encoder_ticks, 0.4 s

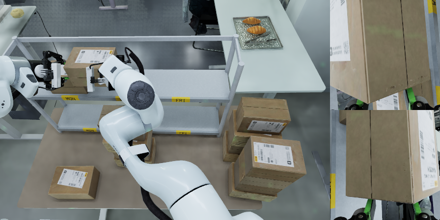R joints -37 -16 67 -99 15 152 -71, 575 18 535, 75 43 -50, 58 -5 82, 45. L joints -40 -20 21 -104 -6 134 89, 586 210 533, 63 -42 -66, -71 5 -71, 46. Camera -7 -210 1118, 56 6 -82, 2 -100 -6
1626,1862,2807,925,2221,3775,1235,45,1594,1820,2285,863,1982,3570,3062,46

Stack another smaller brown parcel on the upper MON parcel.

1287,1896,3178,1041,2148,3769,1305,45,1597,1829,2325,885,1963,3550,3109,46
